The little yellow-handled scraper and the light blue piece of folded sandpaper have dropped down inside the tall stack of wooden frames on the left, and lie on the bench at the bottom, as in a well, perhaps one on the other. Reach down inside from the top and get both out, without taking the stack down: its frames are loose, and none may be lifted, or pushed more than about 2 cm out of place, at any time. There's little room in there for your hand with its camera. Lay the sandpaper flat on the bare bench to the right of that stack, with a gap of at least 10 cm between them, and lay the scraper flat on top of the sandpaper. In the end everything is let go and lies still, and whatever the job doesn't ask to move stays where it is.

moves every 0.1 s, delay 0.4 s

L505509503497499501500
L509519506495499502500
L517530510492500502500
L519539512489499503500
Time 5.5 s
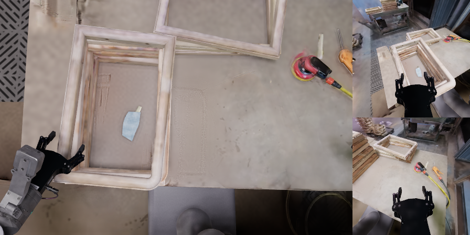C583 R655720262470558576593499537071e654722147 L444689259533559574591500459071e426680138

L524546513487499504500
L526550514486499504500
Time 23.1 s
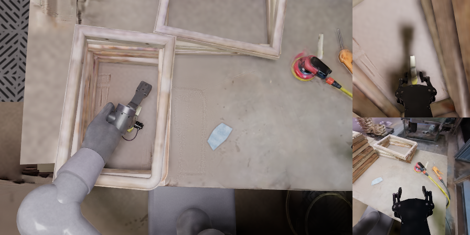C583 R655720262470558576593499537071e654722147 L474793281505600508591499458041e444678221

L500500500500500500473
L501500500500500500483
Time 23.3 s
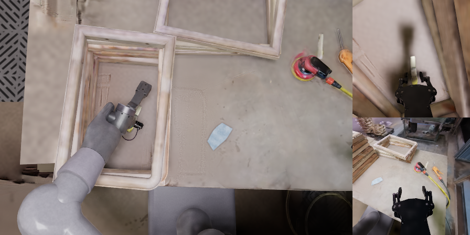C583 R655720262470558576593499537071e654722147 L474793282505600508591499458041e445678221

L501500501500500500483
L501500501500500500483
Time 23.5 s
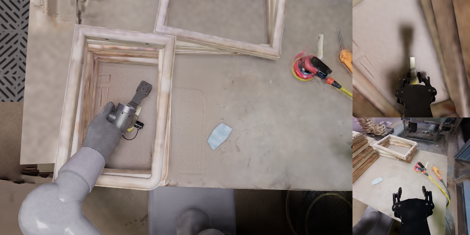C583 R655720262470558576593499537071e654722147 L474794282505600508591499458018e445679221

hold
hold
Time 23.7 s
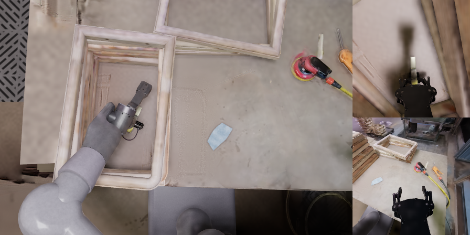C583 R655720262470558576593499537071e654722147 L474794282505600508591499458018e445678221

hold
L500488500
L500477500
L496461504502500499490
L495452504503499497490
L495443507504499496490
L496438507505499496490
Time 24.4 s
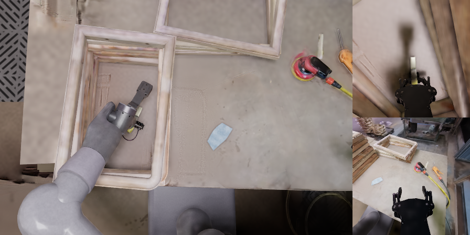C583 R655720262470558576593499537071e654722147 L475790281505600507591499458018e444676220

L499435508507500497490
L501435508507500497490
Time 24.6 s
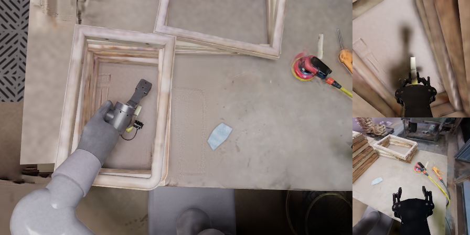C583 R655720262470558576593499537071e654722147 L474781282506599508591498458018e441672217

L505435507507500497490e492473480
L507436507508501497490e495472481
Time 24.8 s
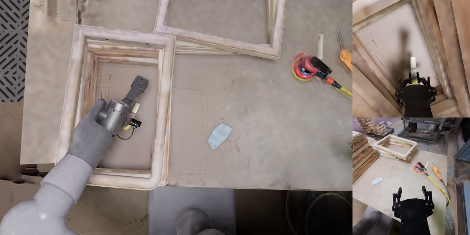C583 R655720262470558576593499537071e654722147 L473768283509599511591496458018e437667212

L511437506508502498490
L516438504507502497490
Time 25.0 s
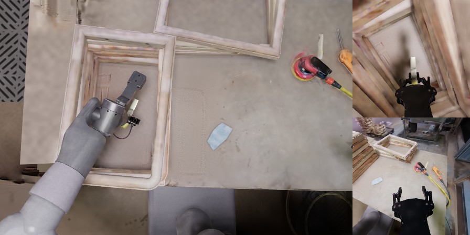C583 R655720262470558576593499537071e654722147 L473756284511598515591496458018e435662208

L525442503506503498490
L532446502506503498490e511469496
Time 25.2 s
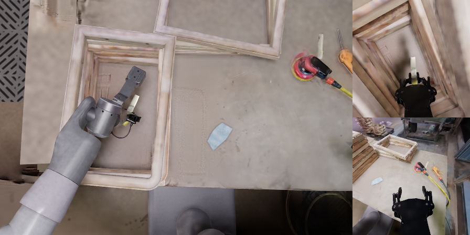C583 R655720262470558576593499537071e654722147 L475743285514597520590496457018e433657204

L544456499504506499490e520464503
L548464497502507501490
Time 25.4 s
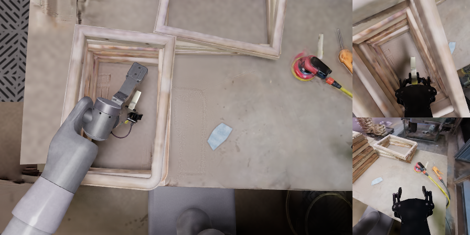C583 R655720262470558576593499537071e654722147 L479730285516596524590496456018e433653201

L554480494500507502490
L557492493499507502490
